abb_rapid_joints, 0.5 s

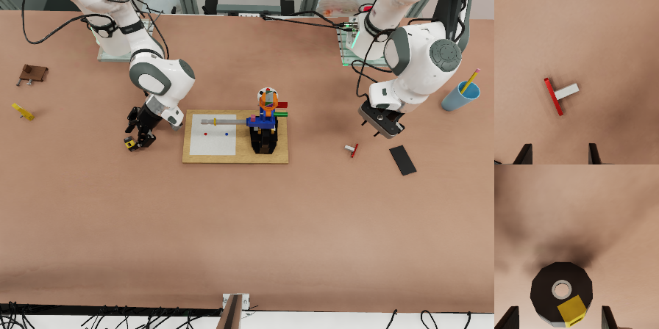R joints 39 25 -1 -134 -68 124 -25, 451 -394 52, 39 -67 -63, 86 50 0, 70. L joints 74 -19 -88 -146 -31 141 58, 433 436 133, 0 -1 -100, -75 -66 1, 50. Camera 840 27 936, -32 0 -95, -1 100 0
T_ROB_R: MoveAbsJ [38.7,25.4,-1.4,-133.9,-67.9,123.7,-25.4], vmax, fine, tool0;
T_ROB_R: g_MoveTo 70.3;
T_ROB_L: MoveAbsJ [73.7,-18.8,-87.8,-146.4,-30.5,140.7,58.3], vmax, fine, tool0;
T_ROB_L: g_MoveTo 50.5;

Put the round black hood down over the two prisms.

T_ROB_R: MoveAbsJ [38.1,26.9,-2.0,-133.4,-68.9,125.0,-23.7], vmax, fine, tool0;
T_ROB_R: g_MoveTo 71.1;
T_ROB_L: g_MoveTo 50.2;
